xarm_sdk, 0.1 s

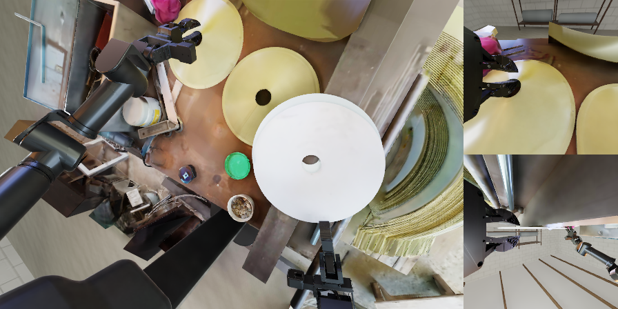R 268 -266 111, 76 65 3, -3 -1 100, 27. L 567 436 53, 60 11 -79, -78 -14 -61, 22. Camera 468 -117 707, -30 28 -91, 48 -79 -40
right.set_servo_cartesian([268.3, -266.3, 111.3, 88.3, 0.3, 130.6])
right.set_gripper_position(221)
left.set_servo_cartesian([566.9, 435.7, 53.1, -142.3, 0.2, -79.5])
left.set_gripper_position(179)

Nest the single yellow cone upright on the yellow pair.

right.set_servo_cartesian([246.3, -279.5, 113.8, 89.5, 0.1, 132.5])
right.set_gripper_position(228)
left.set_servo_cartesian([573.0, 435.9, 45.0, -142.2, 0.2, -79.5])
left.set_gripper_position(188)
